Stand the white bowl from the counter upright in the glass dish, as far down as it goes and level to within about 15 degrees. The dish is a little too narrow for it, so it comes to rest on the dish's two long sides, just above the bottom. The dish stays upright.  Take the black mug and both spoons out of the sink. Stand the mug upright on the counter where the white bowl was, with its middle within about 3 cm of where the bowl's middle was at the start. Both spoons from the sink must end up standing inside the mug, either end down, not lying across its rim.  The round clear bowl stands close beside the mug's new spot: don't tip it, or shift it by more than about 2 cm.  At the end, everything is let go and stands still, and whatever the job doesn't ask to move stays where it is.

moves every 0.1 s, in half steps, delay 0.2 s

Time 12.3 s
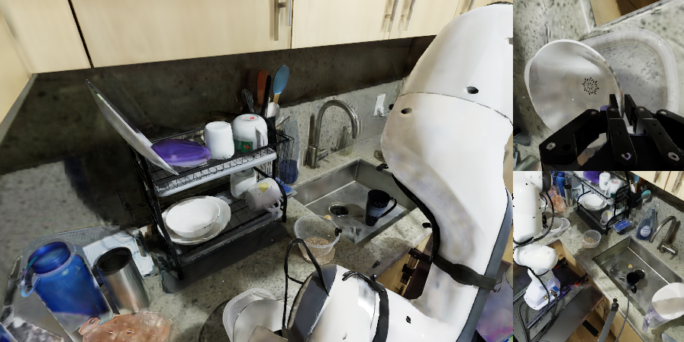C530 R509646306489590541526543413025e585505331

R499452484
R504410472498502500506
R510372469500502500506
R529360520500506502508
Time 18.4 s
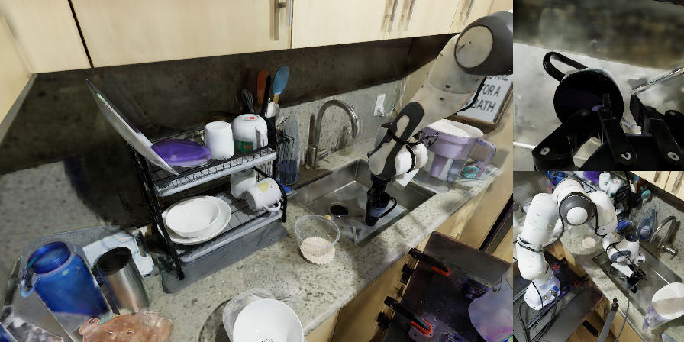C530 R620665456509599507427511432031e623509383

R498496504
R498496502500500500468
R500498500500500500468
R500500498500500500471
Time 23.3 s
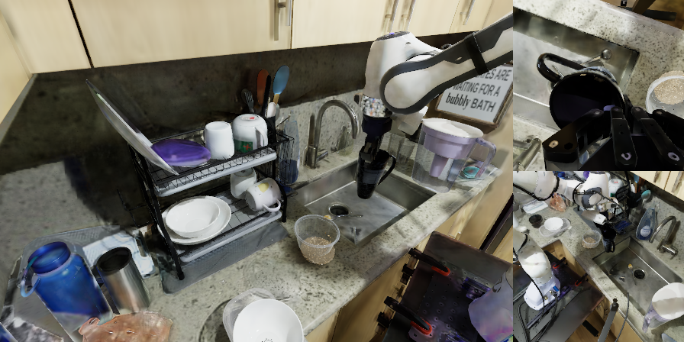C530 R580595409510599508440512421008e643485318

R384502362500494502492
R384502364498494502492
R382502364498494502492
R380504364498494502492
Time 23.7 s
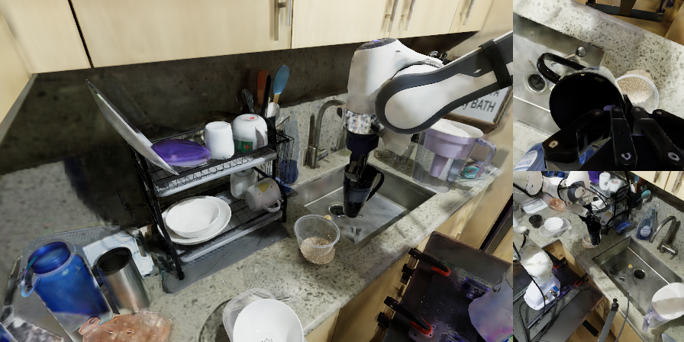C530 R562597388509599509443513419008e644486315

R376504365496494502492
R371516367494494502492
R369528369494494500492
R386572394492496500492
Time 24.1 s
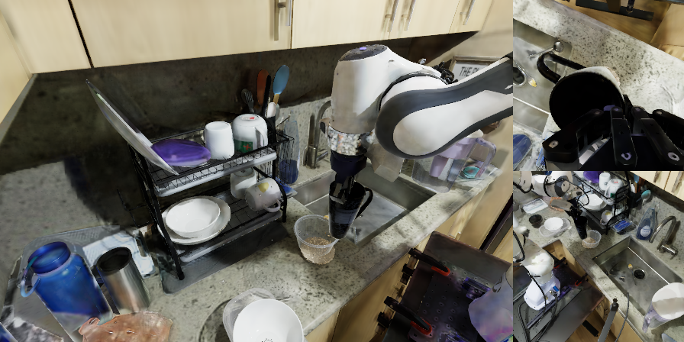C530 R547598367508599512446514417008e641486315

R401610417492498500492
R429630456492500500492
R451632481492500500492
R464608492492500500492
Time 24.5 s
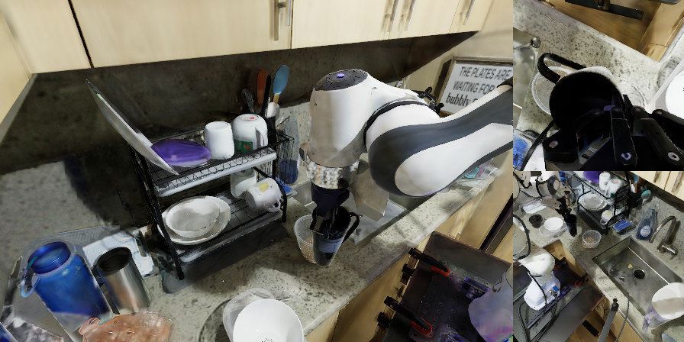C530 R536609353509599512448515416008e632485320

R472584498494500502492
R476556497
R476538497
R478526497
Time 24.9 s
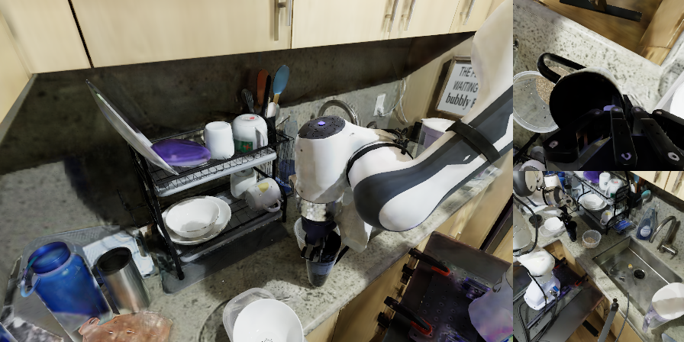C530 R534623353510599510449514415008e621487329

R480520499
R482514499
R482510499
R482508499
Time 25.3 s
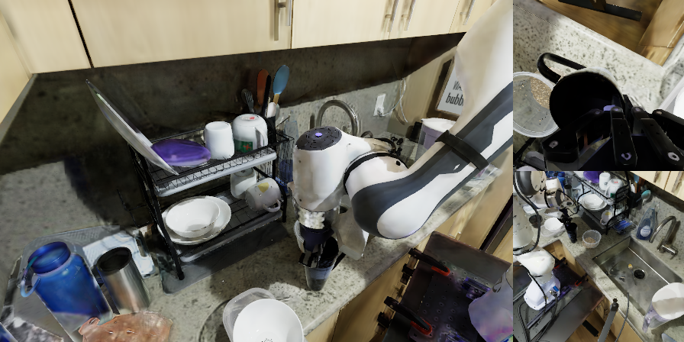C530 R534626352510599510449514415008e619487331

R482506499
R482504499
R482504499
R486504499
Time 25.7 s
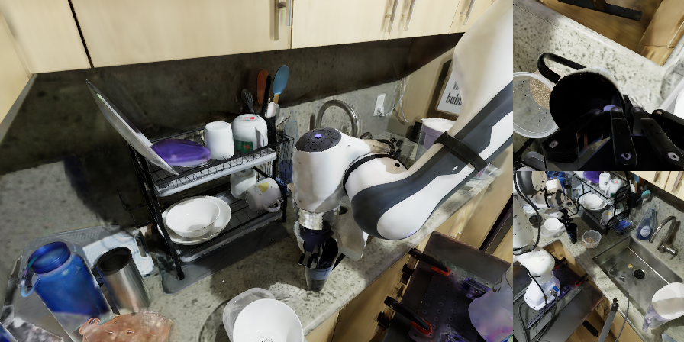C530 R533627353510599510449513415008e618487331

R488504497
R492504496
R494504496
R496504496
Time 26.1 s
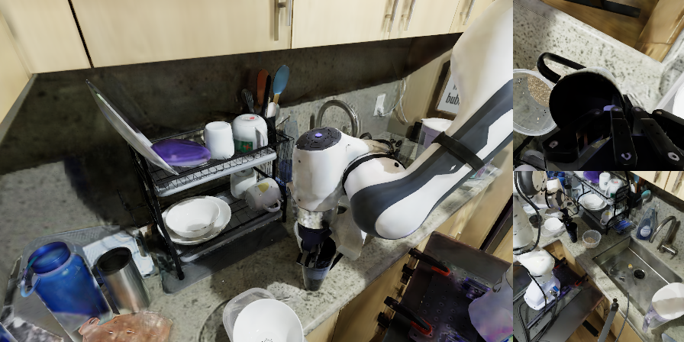C530 R532627353508599510448512415008e618487332

R500504496
R502504498
R502504498
R502504498
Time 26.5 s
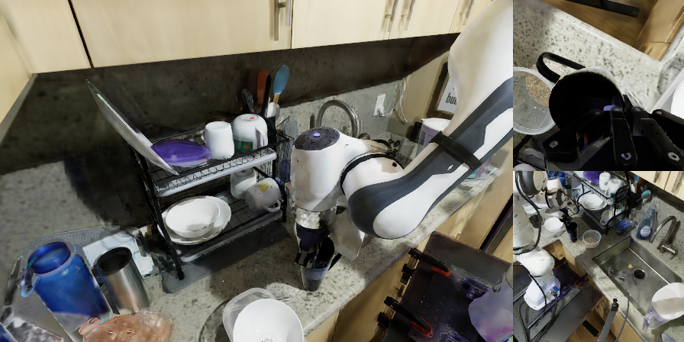C530 R531627353508599509448512415008e617488332

R502504498498500500519
R502502498498500500519
R502502498498500500518
R502500498498500500509
R500474496
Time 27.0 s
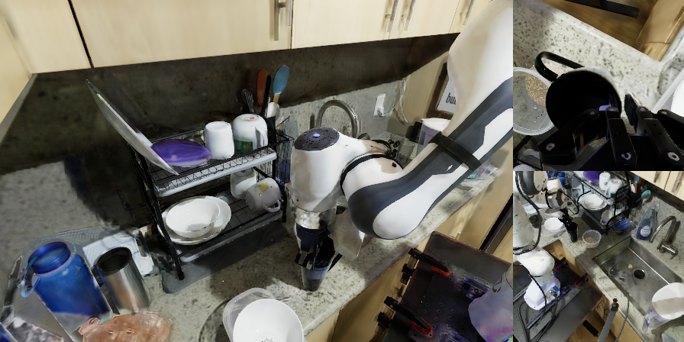C530 R531627352508599509448512415026e617488332

R498450496
R498404496500500500513
R502364496502500498513
R526356535504518498517
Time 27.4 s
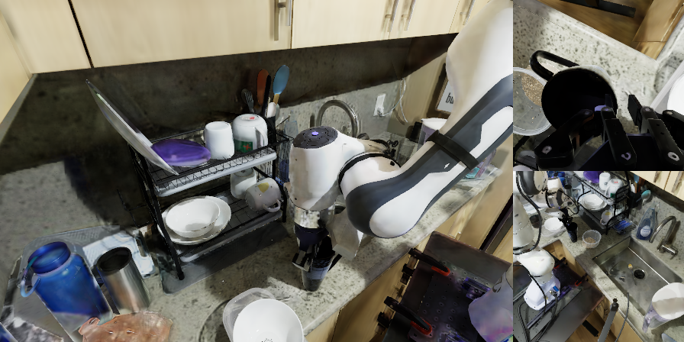C530 R529625352507600507447509416028e619487331

R550362569506536500507
R578410612506554500507
R596454639504566502500
R602492647502572502500
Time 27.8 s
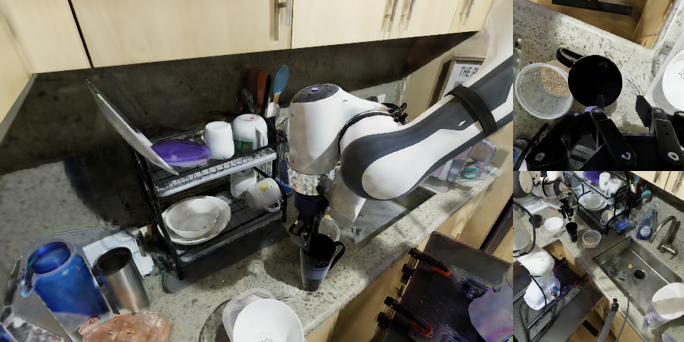C530 R531606360507599508435511424046e627486325

R604514643500574502500
R596528637500574502500
R585536634502574504500
R579550632502574504505
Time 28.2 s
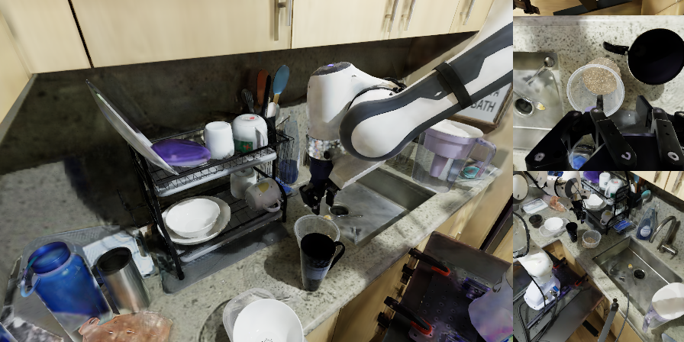C530 R546606385509600505412510454046e630485327

R575562632504574502505
R573574632502574502506
R571580632502574502500
R565584635502574502500
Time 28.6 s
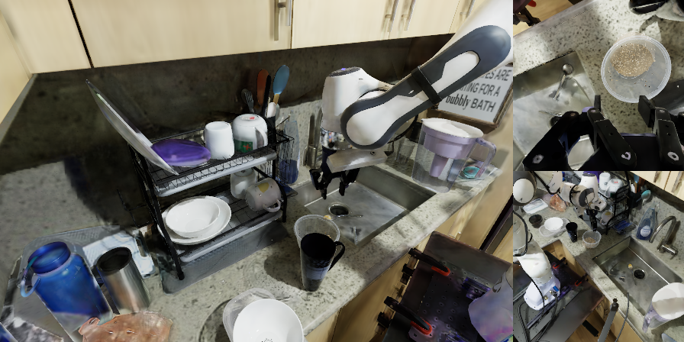C530 R558614406507600503401508491052e628486335

R564588637502574502500
R557594635502574502500
R555600633502574502500
R549608630502574500500
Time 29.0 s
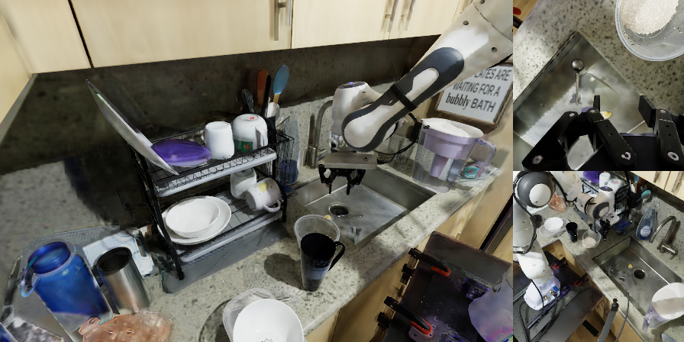C530 R569627426505600501405505530053e623490350

R543614626500574500500
R535624622500574500505
R528630619500574502505
R518638611502574502500
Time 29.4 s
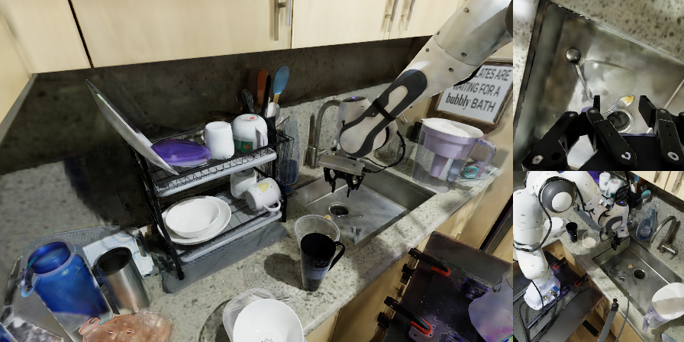C530 R578643444504600500423503564054e619500368

R514644607502574502500
R505650600502574502500
R499654598502574504500
R495642586502566502500
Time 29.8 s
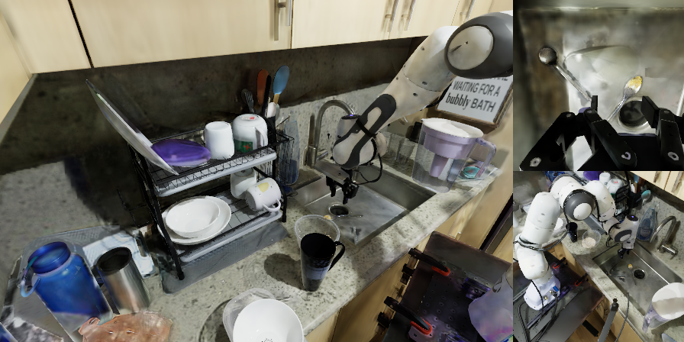C530 R583664458502600499453502588058e614515384

R492628579502558502500
R489596563502544500500
R489568551502532500500
R488534537502520500500
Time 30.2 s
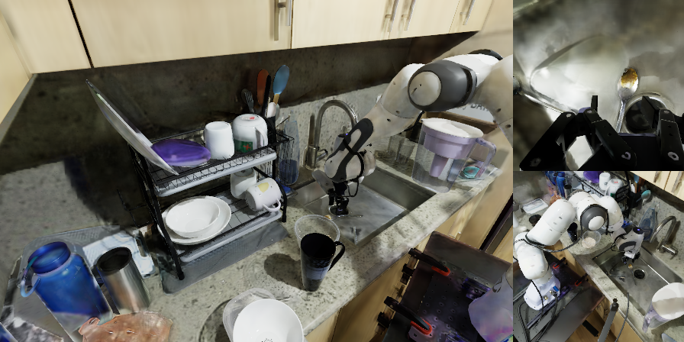C530 R584684468500600499483501599058e610532394

R489510525502510498500
R493496514
R494490508
R496490504
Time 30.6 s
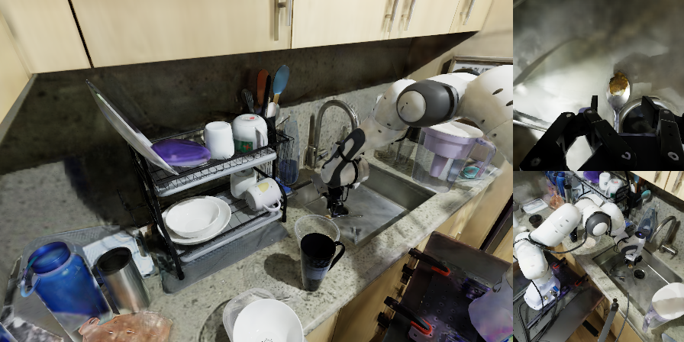C530 R583690472499600500490500600058e608540397

R498492500
R498494498
R498496496
R500496496
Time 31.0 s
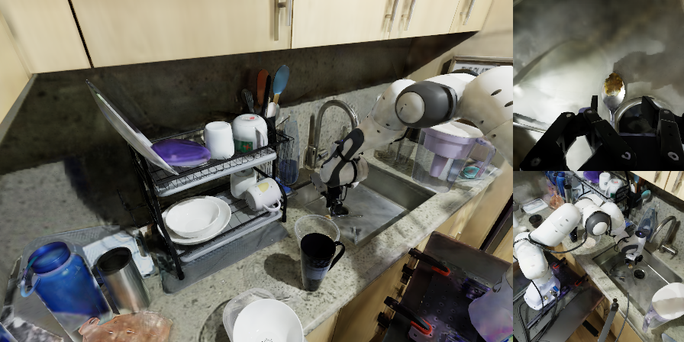C530 R582689473500600501491499600058e607540397

R502496498
R504498498
R504498498
hold
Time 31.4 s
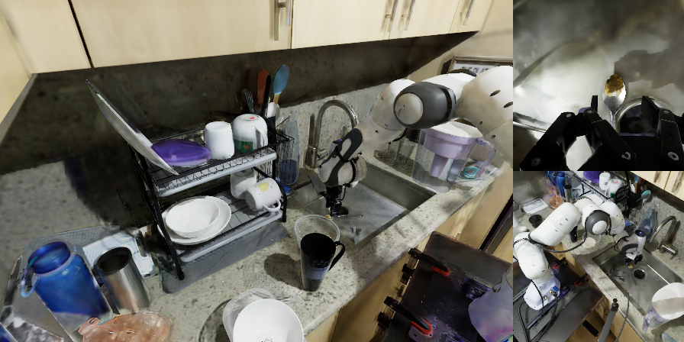C530 R582689473501600500491500600058e607540396

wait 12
R500520496
R502542494
R504556494
R502566498
R500560506
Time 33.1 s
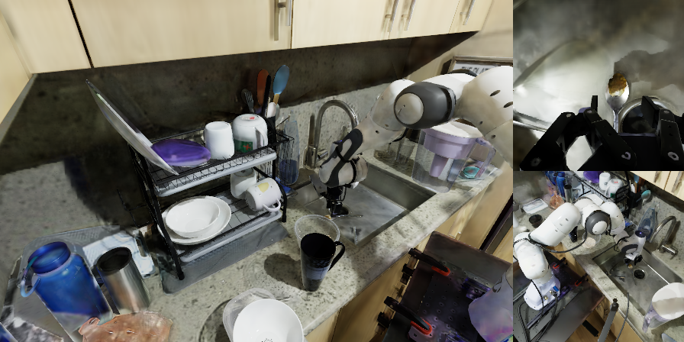C530 R583691471501600498492502600058e607541397

R497550514506498502500
R493536520506496502500
R493526522506496504500
R491522525506498504500
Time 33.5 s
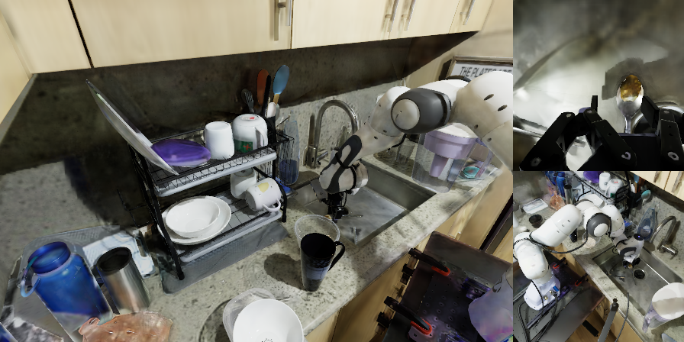C530 R584696469501600497492503600058e606544398

R493520522506498502500
R495520522506498502491
R493520520506498502491
R495520516504498502483
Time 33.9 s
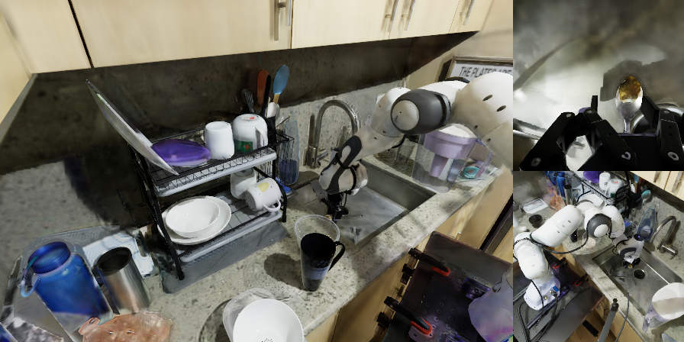C530 R583697470501600498491502600057e607545398

R497516510504498500490
R498510508502498500460
R500506502500500500460
R502506498500500500463
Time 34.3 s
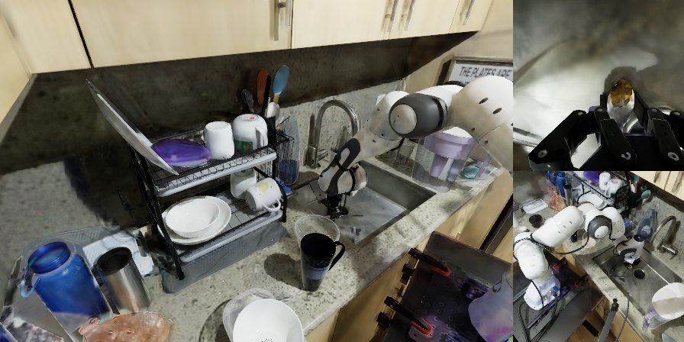C530 R583698472500600500491500600037e606547399

R502506496500500500465
R500492494500500500465
R496476494500500500465
R492454494
R486432493
R486422493
R489420487
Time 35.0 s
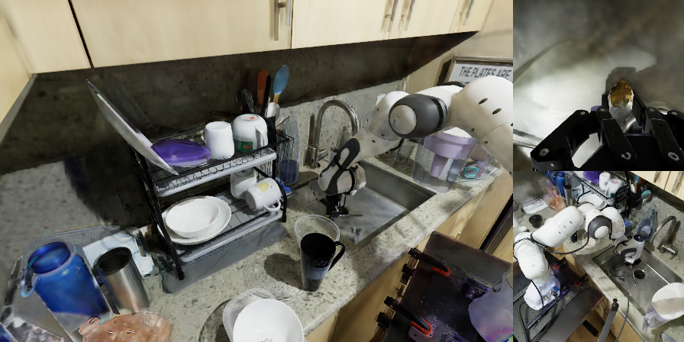C530 R582697473499600501490499600035e606546398

R499434478
R507450474494502496490
R510462471494502494490
R511468473494502494490
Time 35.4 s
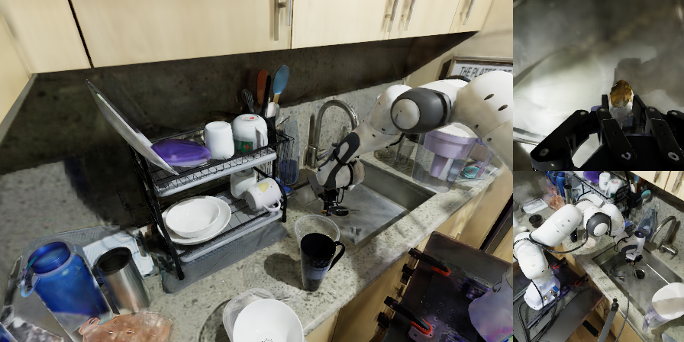C530 R579691475498600503490497599035e606543397

R511470473494502494490
R511468475494502496490
R509470481
R507474488
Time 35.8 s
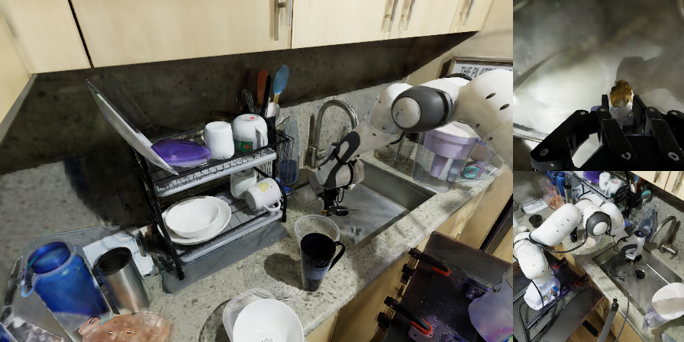C530 R580691473499600501490499599035e606541397

R504482492
R502494496
hold
R500508502
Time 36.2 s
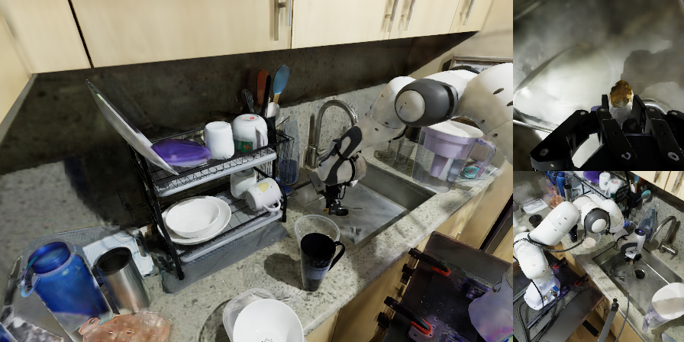C530 R580686471500600499491501600035e606538395

R498508504
R498506506
R498506508
R498506508
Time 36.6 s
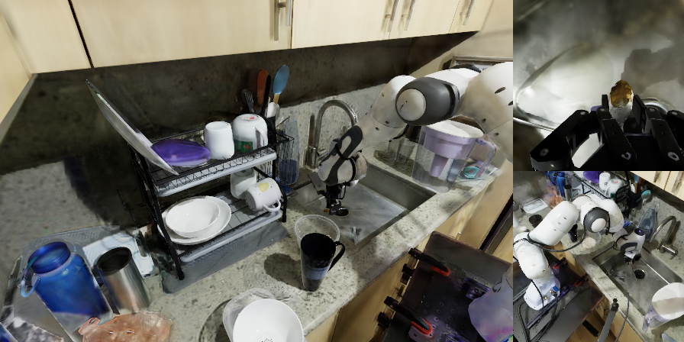C530 R581686471500600499491501600035e606537395

R498506508
R496506508
R496506506
R496506506
R498506506
R498504506
R498502504
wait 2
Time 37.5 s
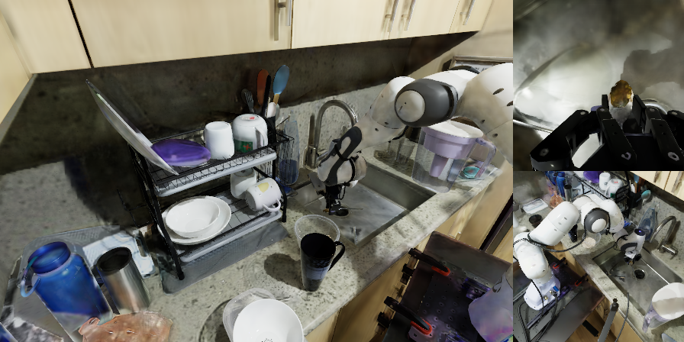C530 R580687471500600499491501600035e606538395

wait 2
R499482490498498504490
R499464480496496506490
R498428460493492514490
R495392438487486523490
R497352412484482531490
R502322394480478535490
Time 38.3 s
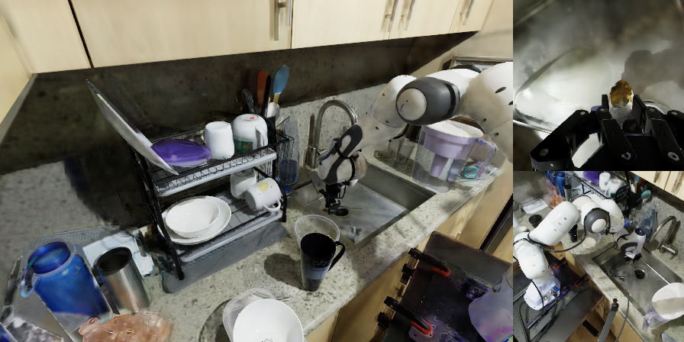C530 R579684470496600498489501599035e609533394

R503306378476476535490
R505302370476476535490
R501306364478474535490
R497314362480474535490
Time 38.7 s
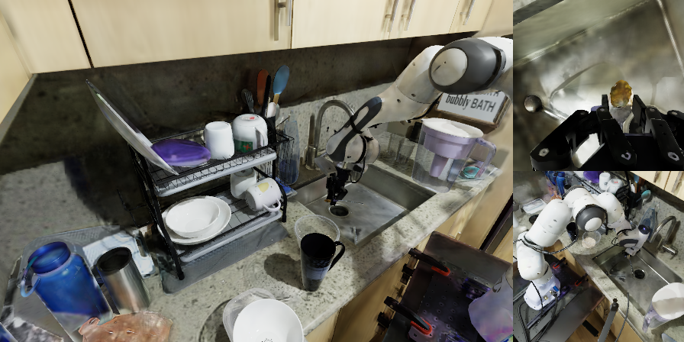C530 R577660460478597487480508598035e621517388

R490320360480474535490
R487326363480476535490
R481330365482476535490
R477334367482476535490
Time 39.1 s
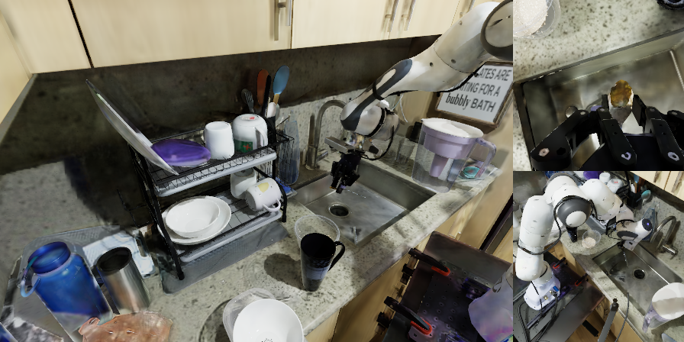C530 R573635444462588474468514594035e629501374

R473338367484476535490
R469342369484478535490
R465344370484478533490
R463348370484478533490
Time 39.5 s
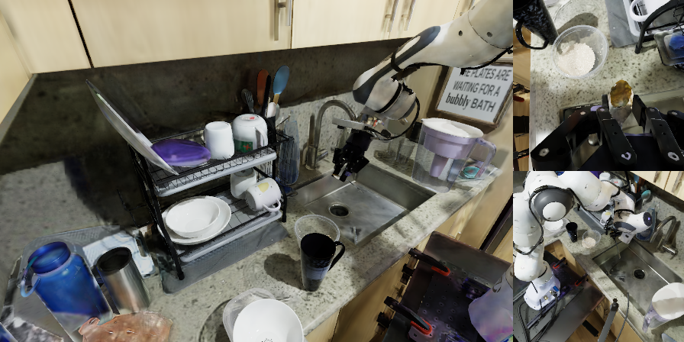C530 R566611428449576460455516588035e632493360

R459352368484480535490
R457358366484480535490
R454368360484480535490
R450378356484478537490
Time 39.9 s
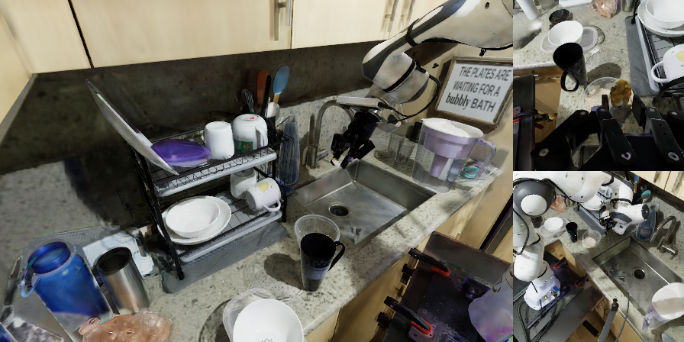C530 R558588411441561447443515581035e632488348

R444396347484478537490
R439410339482478537490
R435438329482480537490
R432462323482480535490
